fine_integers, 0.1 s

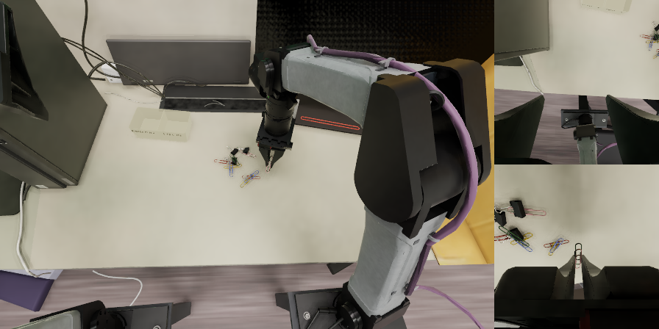R 331 -106 61, -3 -6 -100, -34 -94 7, 8. L 270 274 323, 49 2 -87, 2 -100 -1, 87. Camera 57 -5 544, 48 -8 -87, -7 -100 5
33106,-10639,6092,30320,-5391,-373,845,27025,27423,32323,-30269,-261,-7841,8700

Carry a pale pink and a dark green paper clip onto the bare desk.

31736,-15057,7356,30657,-3949,55,284,27031,27426,32334,-30264,-257,-7849,8700
